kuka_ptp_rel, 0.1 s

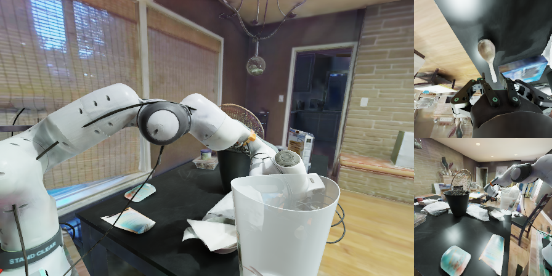R joints -28 59 0 -72 45 159 -63, 769 -389 75, 59 -2 -81, 5 100 1, 45. Camera -18 -613 530, 70 68 -21, 70 -71 2

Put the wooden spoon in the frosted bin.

PTP_REL {A1 0.40, A2 2.13, A3 -0.38, A4 2.59, A5 -0.29, A6 -0.38, A7 0.76}
